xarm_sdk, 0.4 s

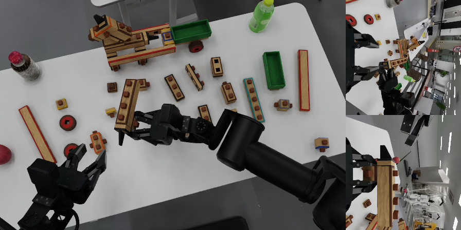R 480 107 191, 39 88 -28, 91 -41 -3, 31. L 410 201 272, 71 -52 -48, -51 -85 17, 49. Camera 239 46 1045, 27 -7 -96, -25 -97 0
right.set_servo_cartesian([480.2, 107.4, 190.8, -173.4, -73.7, 59.4])
right.set_gripper_position(249)
left.set_servo_cartesian([410.4, 201.2, 272.0, 160.9, -59.4, -14.2])
left.set_gripper_position(387)

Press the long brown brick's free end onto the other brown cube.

right.set_servo_cartesian([457.7, 144.2, 187.4, -230.0, -70.0, 113.5])
right.set_gripper_position(0)
left.set_servo_cartesian([413.4, 203.6, 272.8, 161.6, -59.7, -14.5])
left.set_gripper_position(392)
